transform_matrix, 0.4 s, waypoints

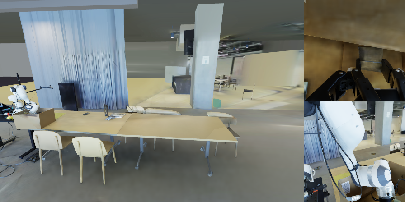R 472 -328 76, -22 -54 -81, -92 -16 36, 37. Camera 2949 -2300 1130, -14 95 -27, 99 14 0
matrix: 0.325 -0.919 -0.224 0.472 -0.826 -0.160 -0.540 -0.328 0.461 0.360 -0.811 0.076; gripper: 0.037

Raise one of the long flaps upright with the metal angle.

matrix: 0.332 -0.921 -0.202 0.482 -0.821 -0.176 -0.543 -0.332 0.465 0.346 -0.815 0.078; gripper: 0.000
